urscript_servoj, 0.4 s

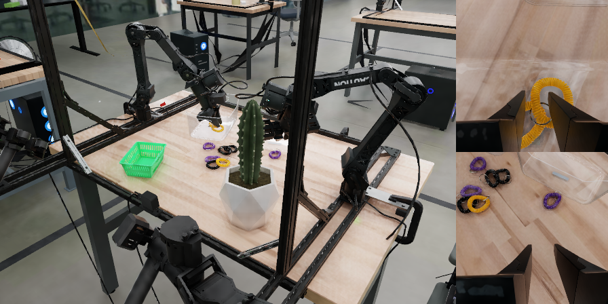R joints 26 67 52 -58 30 57, -22 -220 155, 35 45 -82, 80 -60 1, 24. L joints 32 89 37 -9 4 7, 157 177 27, 19 -45 -87, -92 -38 -1, 23. Camera -941 -711 695, 69 53 -50, 61 -80 0
servoj([0.4503, 1.1742, 0.9019, -1.0117, 0.5225, 0.9918]) # right
rq_move(180) # right
servoj([0.5500, 1.5542, 0.6406, -0.1573, 0.0614, 0.1266]) # left
rq_move(182) # left

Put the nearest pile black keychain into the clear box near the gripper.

rq_move(179) # right
servoj([0.5318, 1.4134, 0.9074, -0.5804, 0.0783, 0.1910]) # left
rq_move(180) # left
